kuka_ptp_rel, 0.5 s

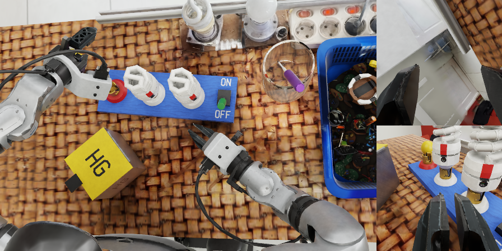R joints -39 -74 86 -16 53 -40 -5, 249 -72 96, 60 78 -18, 79 -61 -1, 9. L joints -118 70 -112 -11 -5 20 -28, 402 129 178, 72 -17 -68, -51 53 -68, 61. Camera 145 -202 853, 15 19 -97, 4 -98 -18

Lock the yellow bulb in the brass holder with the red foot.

R: GRIP(8.5)
L: PTP_REL {A1 5.61, A2 1.71, A3 2.32, A4 2.17, A5 -5.62, A6 2.82, A7 7.29}
L: GRIP(62.4)
